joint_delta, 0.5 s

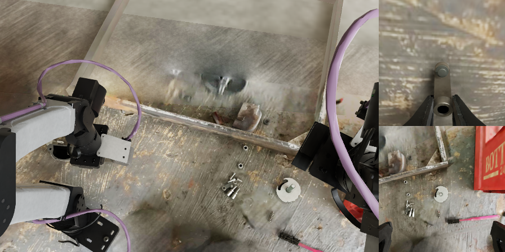R joints 15 74 90 -78 6 15, 275 -172 319, 48 2 -88, -1 -100 -2, 90. L joints 19 76 26 -41 0 86, 148 280 19, -1 0 -100, -92 -39 1, 16. Camera 23 -50 796, 36 21 -91, 49 -87 0

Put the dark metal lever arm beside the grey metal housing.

R496532421544484498436 L498503493513498506484
